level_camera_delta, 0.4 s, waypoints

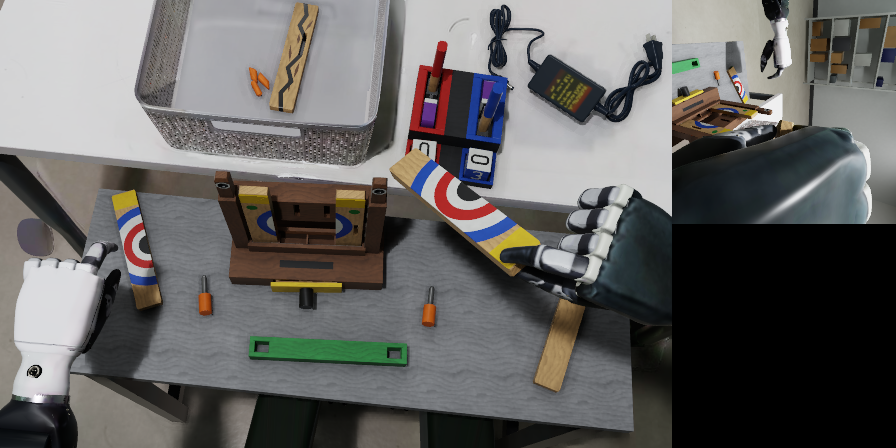R 132 545 179, -90 42 8, -42 -91 7, 12, tips -29 91 165, -31 130 175, -32 98 117, -51 101 113, -69 103 108. L -252 801 262, 18 68 71, 3 -73 68, 24, tips -12 98 168, -14 142 178, 0 104 118, 20 108 119, 38 109 119. Camera 875, 0 93 36, 100 0 0

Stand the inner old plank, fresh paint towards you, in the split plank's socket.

R515470490483481530488t500500500i500500500 L550430550508512477505t500501500i500499500r500500500
